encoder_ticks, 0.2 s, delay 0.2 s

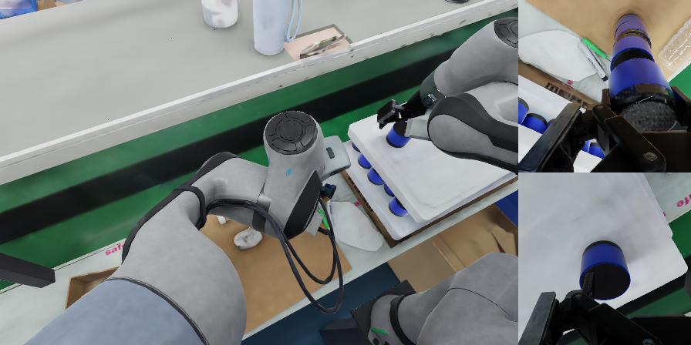R joints 14 -36 -38 -150 -29 133 31, 402 -490 278, 25 -8 -96, 56 83 8, 88. L joints -19 5 -34 -125 -4 146 4, 365 -195 240, 11 -29 -95, 81 58 -8, 59. Camera 138 40 852, 45 -22 -87, -43 -90 0
2202,1634,1620,340,1721,3565,2396,88,1833,2100,1659,631,2001,3710,2099,59

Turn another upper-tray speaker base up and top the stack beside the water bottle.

2175,1624,1607,331,1663,3580,2344,88,1815,2131,1667,634,2108,3746,2013,19
